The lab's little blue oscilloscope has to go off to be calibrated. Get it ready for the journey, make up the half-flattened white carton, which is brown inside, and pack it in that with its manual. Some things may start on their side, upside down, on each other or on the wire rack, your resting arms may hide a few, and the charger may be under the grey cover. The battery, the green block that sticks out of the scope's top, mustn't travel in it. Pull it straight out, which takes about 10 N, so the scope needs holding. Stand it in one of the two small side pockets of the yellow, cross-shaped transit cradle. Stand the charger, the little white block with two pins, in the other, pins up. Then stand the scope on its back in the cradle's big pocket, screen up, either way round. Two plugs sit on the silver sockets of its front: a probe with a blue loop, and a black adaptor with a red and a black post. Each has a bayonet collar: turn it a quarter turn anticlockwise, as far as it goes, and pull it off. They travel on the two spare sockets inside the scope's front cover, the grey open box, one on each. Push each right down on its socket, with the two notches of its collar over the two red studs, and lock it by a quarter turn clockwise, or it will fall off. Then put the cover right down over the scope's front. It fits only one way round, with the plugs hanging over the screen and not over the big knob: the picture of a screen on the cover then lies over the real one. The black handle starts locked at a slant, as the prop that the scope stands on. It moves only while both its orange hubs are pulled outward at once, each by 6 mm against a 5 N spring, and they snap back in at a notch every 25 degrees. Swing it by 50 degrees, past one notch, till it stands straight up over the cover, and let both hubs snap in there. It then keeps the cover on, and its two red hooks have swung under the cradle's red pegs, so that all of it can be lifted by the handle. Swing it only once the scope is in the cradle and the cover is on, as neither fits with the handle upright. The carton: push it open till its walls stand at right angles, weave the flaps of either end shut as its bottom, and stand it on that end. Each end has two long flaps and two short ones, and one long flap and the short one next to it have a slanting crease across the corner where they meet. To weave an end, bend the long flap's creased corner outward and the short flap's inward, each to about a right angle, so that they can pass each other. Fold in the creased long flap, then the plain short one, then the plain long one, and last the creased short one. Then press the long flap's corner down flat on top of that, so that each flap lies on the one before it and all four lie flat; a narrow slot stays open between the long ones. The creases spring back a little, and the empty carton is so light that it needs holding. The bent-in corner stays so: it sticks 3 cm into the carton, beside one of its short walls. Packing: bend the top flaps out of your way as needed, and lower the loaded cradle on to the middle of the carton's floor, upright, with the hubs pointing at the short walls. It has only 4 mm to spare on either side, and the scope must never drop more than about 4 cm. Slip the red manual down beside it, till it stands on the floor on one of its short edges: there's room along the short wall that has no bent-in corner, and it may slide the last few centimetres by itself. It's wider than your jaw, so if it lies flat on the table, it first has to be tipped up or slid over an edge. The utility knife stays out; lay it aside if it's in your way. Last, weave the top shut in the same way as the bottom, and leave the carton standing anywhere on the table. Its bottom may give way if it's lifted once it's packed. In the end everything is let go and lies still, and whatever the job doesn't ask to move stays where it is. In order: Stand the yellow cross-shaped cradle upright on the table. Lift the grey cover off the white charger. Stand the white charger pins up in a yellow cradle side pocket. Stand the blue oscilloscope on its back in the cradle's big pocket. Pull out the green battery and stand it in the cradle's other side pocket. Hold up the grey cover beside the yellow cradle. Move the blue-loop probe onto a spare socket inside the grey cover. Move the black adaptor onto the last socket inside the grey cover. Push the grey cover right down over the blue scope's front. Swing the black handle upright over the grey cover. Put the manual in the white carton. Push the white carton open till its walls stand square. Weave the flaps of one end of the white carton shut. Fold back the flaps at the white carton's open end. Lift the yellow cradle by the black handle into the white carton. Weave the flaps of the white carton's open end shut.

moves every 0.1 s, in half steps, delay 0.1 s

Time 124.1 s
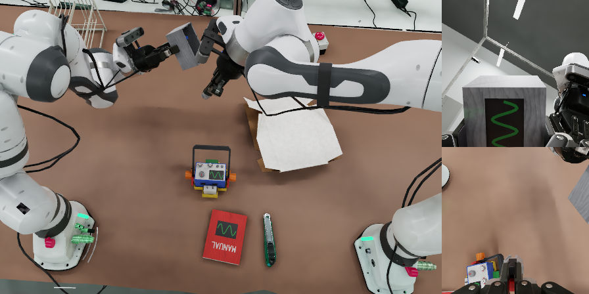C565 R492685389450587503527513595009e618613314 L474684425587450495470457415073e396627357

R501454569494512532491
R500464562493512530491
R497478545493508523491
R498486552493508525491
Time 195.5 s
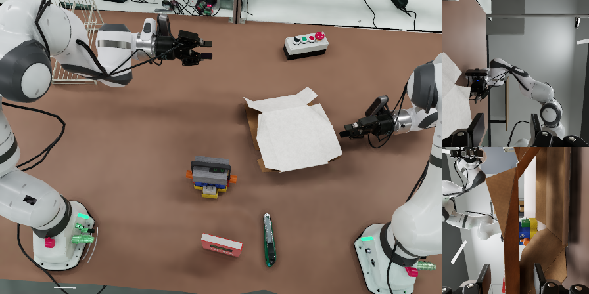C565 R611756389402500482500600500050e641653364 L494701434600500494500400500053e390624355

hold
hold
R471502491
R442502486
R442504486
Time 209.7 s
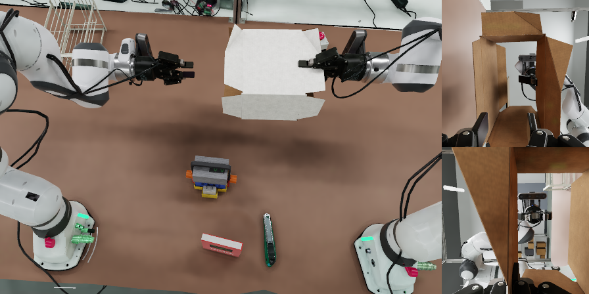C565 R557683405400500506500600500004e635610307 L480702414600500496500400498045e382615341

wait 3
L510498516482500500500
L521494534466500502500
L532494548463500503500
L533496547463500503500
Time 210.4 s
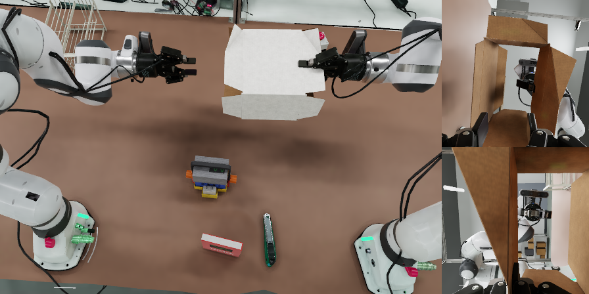C565 R557683405400500506500600500004e635610307 L483700420600500496501401517045e383616343

L531496541462500502500
L529494542464502501500
L530496545464502501500
L530498543462502502500
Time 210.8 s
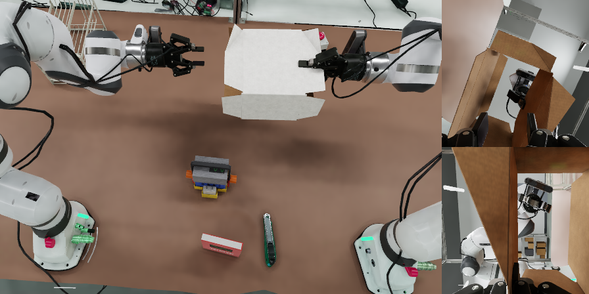C565 R557683405400500506500600500004e635610307 L489699428600499496501410543045e385619349

L531498541462502502500
L530494543463502503500
L530496545463502503500
L530498543463502503500
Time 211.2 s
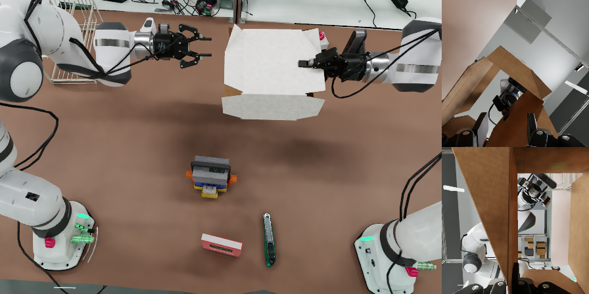C565 R557683405400500506500600500004e635610307 L495698437600499496502426567045e388623355

L531498541463502503500
L531498541463502503500
L531496541465502503500
L532498540468502502500
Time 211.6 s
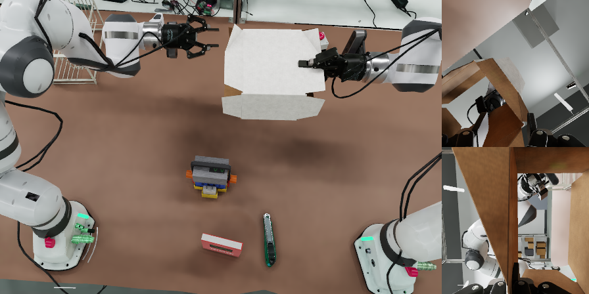C565 R557683405400500506500600500004e635610307 L501696445600499496503447584045e390627360

L541502521481502502500
L550504506493502501500
L547504494504500500500
L537502496513500500500
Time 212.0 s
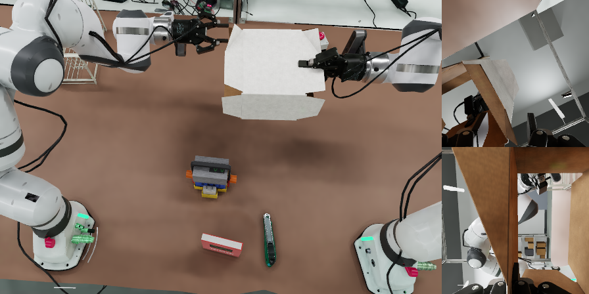C565 R557683405400500506500600500004e635610307 L510696447600499495504453588045e393631363

L512504494524500500500
L499506493534500498500
L493506488537500497500
L492504483537500497500
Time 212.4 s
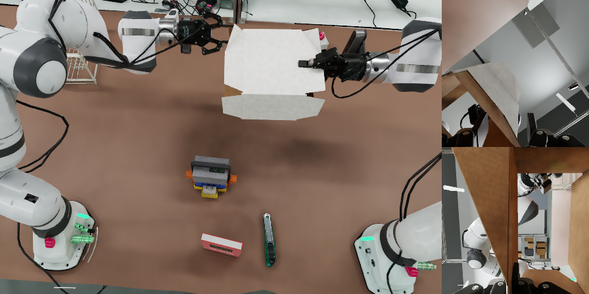C565 R557683405400500506500600500004e635610307 L512697446600499495503437577045e394631363

L492502485536500499500
L492502485536500499500
L492504485538500498500
L494504484538500498500
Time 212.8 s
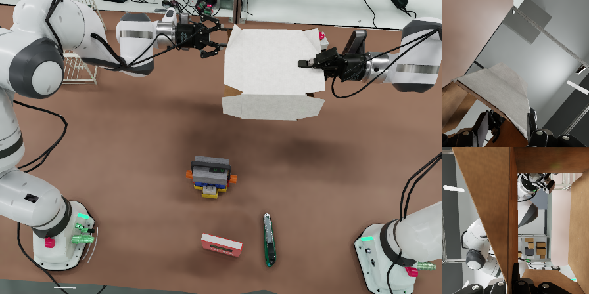C565 R557683405400500506500600500004e635610307 L510697444600500495502418557045e393629361

L494504484537500497500
L495504487537500497500
L497504488537500497500
L501502489536500499500
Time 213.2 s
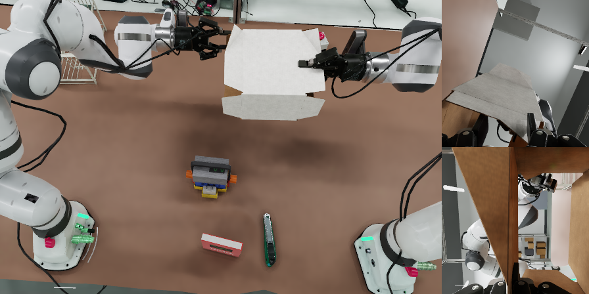C565 R557683405400500506500600500004e635610307 L509698441600499495501404528045e393628360

L503502488536500499500
L506504487537500497500
L506506487537500497500
L508508488537500497500
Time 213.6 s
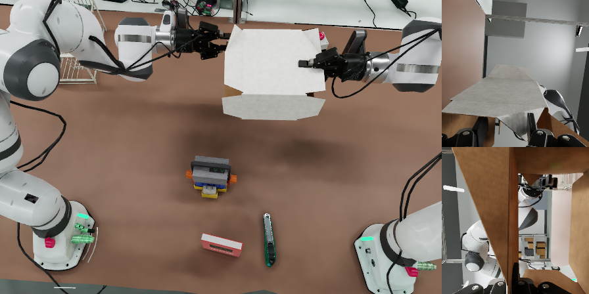C565 R557683405400500506500600500004e635610307 L510698439600499495499400501045e393628359

L510512489534500498500
L513516491531500499500
L509514495518500500500
L504506500
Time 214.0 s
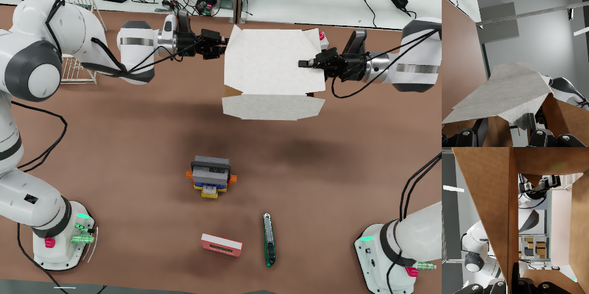C565 R557683405400500506500600500004e635610307 L512700437600499495498402480045e394628359

L481500502
L465500503
L456498499
L475498497
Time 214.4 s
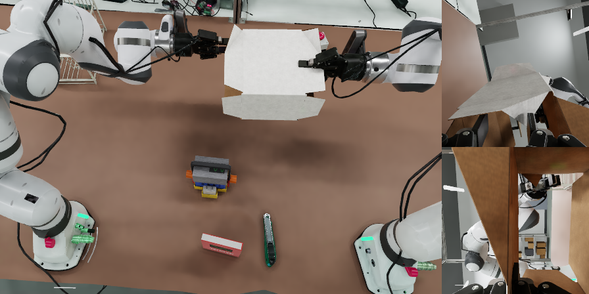C565 R557683405400500506500600500004e635610307 L507700438600499496498402480045e393627359

L486500496
L486502498
L478500499
L479498497
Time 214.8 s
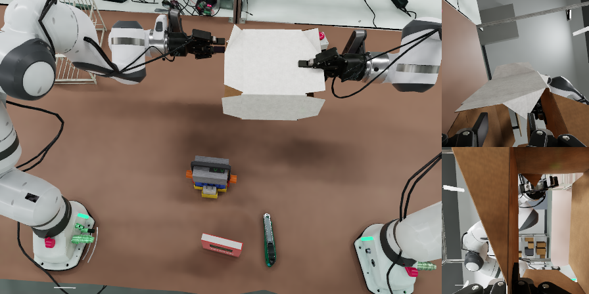C565 R557683405400500506500600500004e635610307 L503699438600499496498402480045e391626358

L484500497
L486502498
L483500499
L487498498
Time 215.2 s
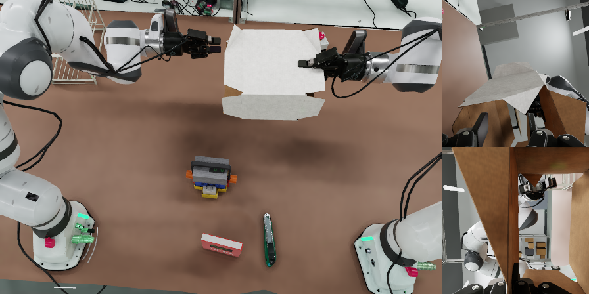C565 R557683405400500506500600500004e635610307 L501699438600499496498402480045e390625358

L495500497
hold
hold
hold
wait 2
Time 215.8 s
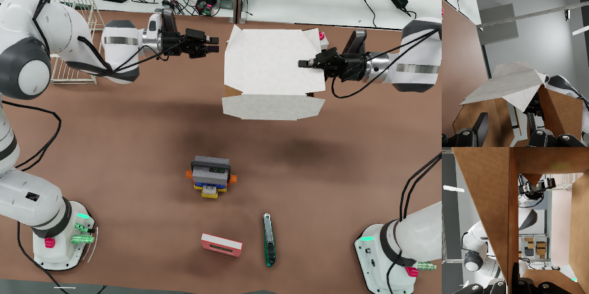C565 R557683405400500506500600500004e635610307 L499699438600499495498402480045e389625357

hold
hold
L519460498487500498476
L538418498475500497476
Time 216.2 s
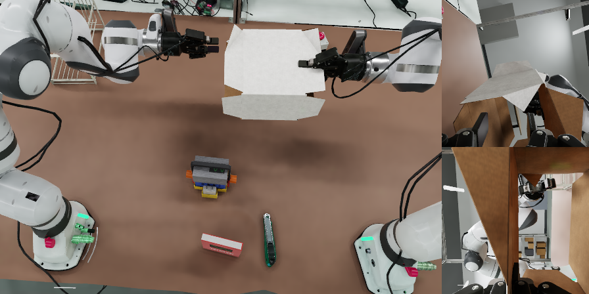C565 R557683405400500506500600500004e635610307 L500698437600498495498401484041e389624356

L552394498473500496460
L550406497474500499468
L541440493485500499478
L538462489496498500488
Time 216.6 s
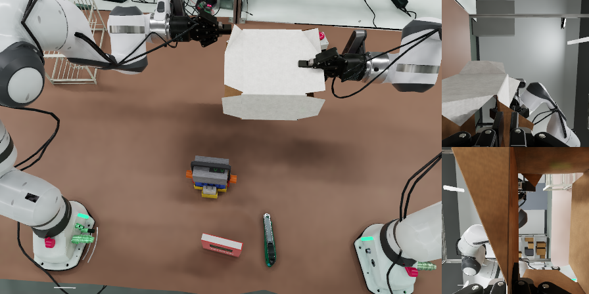C565 R557683405400500506500600500004e635610307 L509680436600496494496400500007e390622352

L537482482
L538488480
L520494490
L507498499
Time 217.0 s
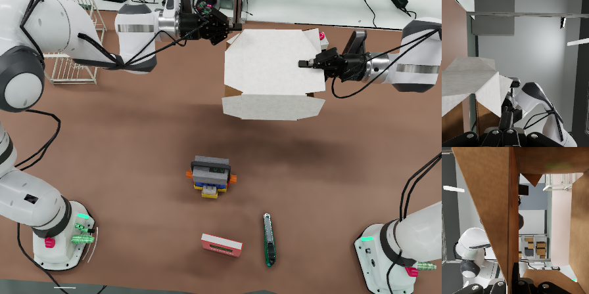C565 R557683405400500506500600500004e635610307 L517676433600496494496400501000e391621350

L467502504
L438502504
L425502500
L436498476
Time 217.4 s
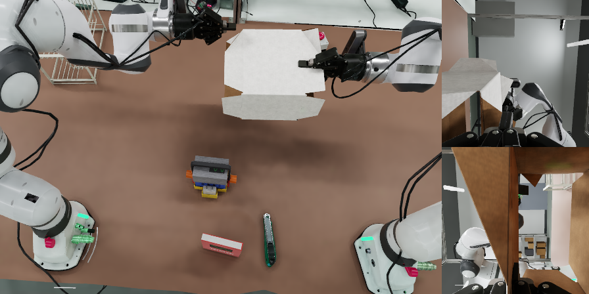C565 R557683405400500506500600500004e635610307 L507676434600495495495400501000e388619347

L450498456
L469496434
L482492430
L499494431
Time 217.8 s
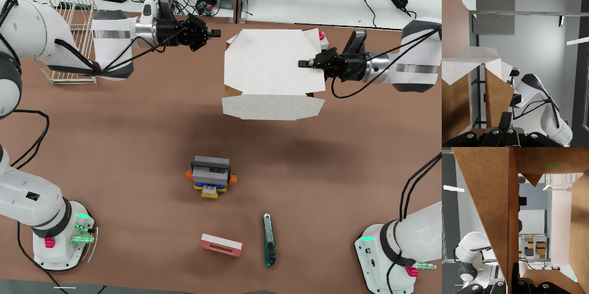C565 R557683405400500506500600500004e635610307 L500675425600496494496400501000e384615340

L499496433
L494494433
L495494431
L511494443
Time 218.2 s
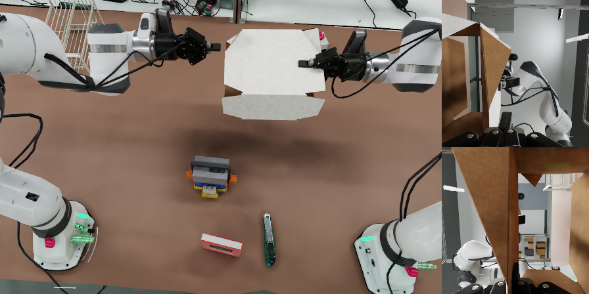C565 R557683405400500506500600500004e635610307 L500674410600495494495400501000e382611329

L525496457
L539506479
L540512495
L524530505
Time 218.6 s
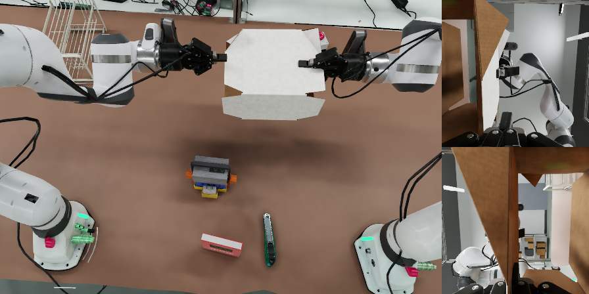C565 R557683405400500506500600500004e635610307 L505674402600495494496400501000e382611324

L509546504
L497554501
L501550498
L513546500
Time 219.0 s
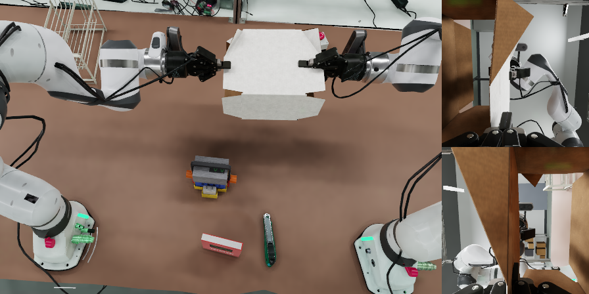C565 R557683405400500506500600500004e635610307 L507684403600496495496400501000e385612331

L521546499
L533538500
L539532501
L542526500
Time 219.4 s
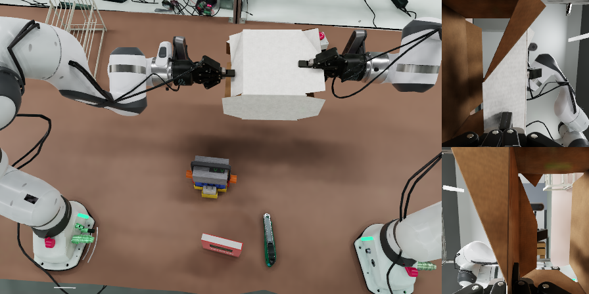C565 R557683405400500506500600500004e635610307 L512691402600495495495400501000e388615337

L540524499
L522514500
L508506502
R496500498 L473500501
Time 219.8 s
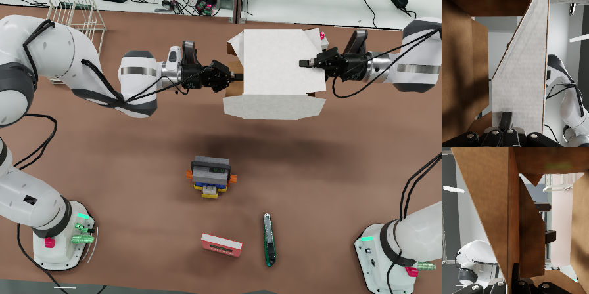C565 R557683405400500506500600500004e635610307 L517695402600495495495400501000e390616341

R496500498 L444502502
L426502503
R505502504 L426502494
L432504485
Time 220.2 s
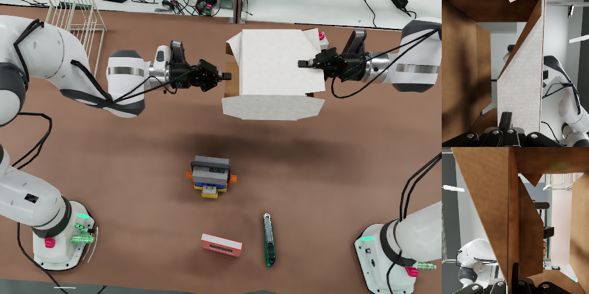C565 R557683405400500506500600500004e635610307 L507695403600495495495400501000e387615338

L445504485
L471506464
L496510438
L499514427
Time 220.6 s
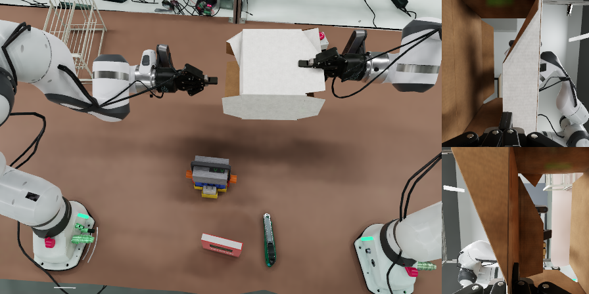C565 R557683405400500506500600500004e635610307 L498697398600495494495400501000e384613333

L495512431
L495512436
L497512432
L509510440
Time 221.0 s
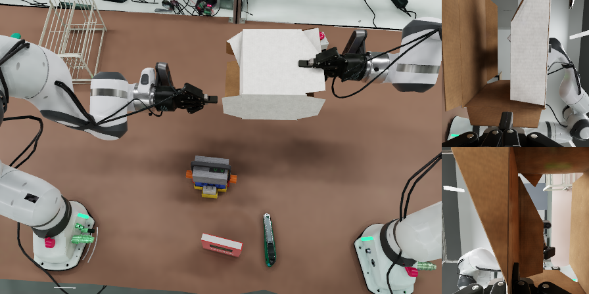C565 R557683405400500506500600500004e635610307 L498700383600495494496400502000e383611326

L520506448
L542504471
L553502490
L542500524
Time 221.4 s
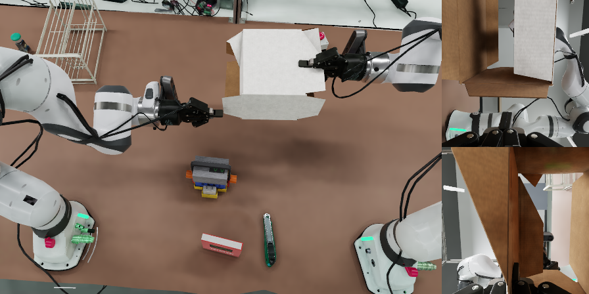C565 R557683405400500506500600500004e635610307 L503700374600495494495400501000e384611323

L523504544
L514504551
L519504544
L534502536
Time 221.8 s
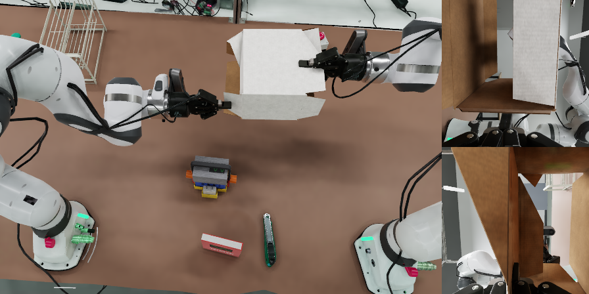C565 R557683405400500506500600500004e635610307 L510700383600495495495400501000e387613330

L537502533
L536500531
L533502529
L518502517
